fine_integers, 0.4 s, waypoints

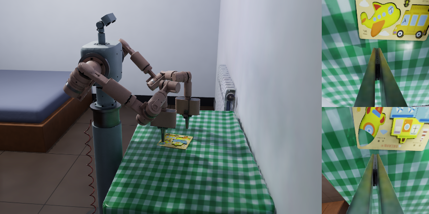R 357 -98 54, 1 0 -100, 98 -21 1, 0. L 488 92 60, 1 -1 -100, -98 21 -1, 0. Camera 518 -1776 869, -10 93 -34, 99 10 0
35680,-9766,5402,24343,19743,112,0,48839,9231,5982,-19714,24407,-221,0

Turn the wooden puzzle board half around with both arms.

44449,-8776,4794,24290,19773,299,0,48839,9227,5986,-19757,24285,-128,0
